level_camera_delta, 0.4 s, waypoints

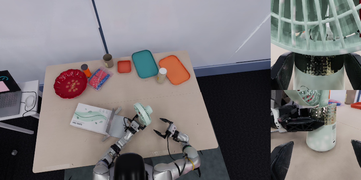R 130 1001 203, -86 5 50, 50 1 86, 80. L 46 999 257, 66 -9 74, 75 0 -67, 64. Camera 1076, -1 91 41, 100 1 0

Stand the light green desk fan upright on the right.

R500500500500500500501 L509503493502503498459
